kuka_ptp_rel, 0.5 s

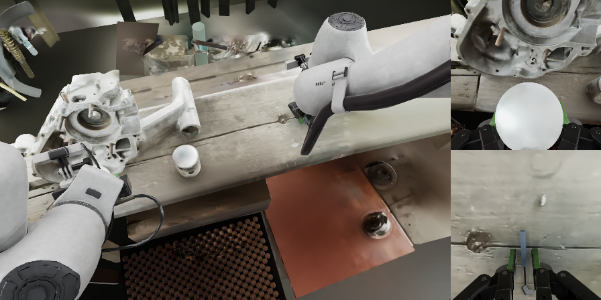R joints -1 37 0 -110 0 147 0, 623 -363 13, 0 0 -100, 2 -100 0, 24. L joints 11 6 -22 -138 108 171 -114, 545 198 173, 64 0 -77, 1 -100 0, 70. Camera 255 29 759, 42 -16 -89, -35 -94 0

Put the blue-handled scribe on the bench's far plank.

R: PTP_REL {A1 -0.03, A2 -0.10, A3 0.03, A4 -0.15, A5 -0.04, A6 0.16, A7 -0.09}
R: GRIP(0.0)
L: PTP_REL {A1 0.00, A2 0.00, A3 0.00, A4 -0.02, A5 0.05, A6 0.00, A7 0.00}
L: GRIP(30.1)
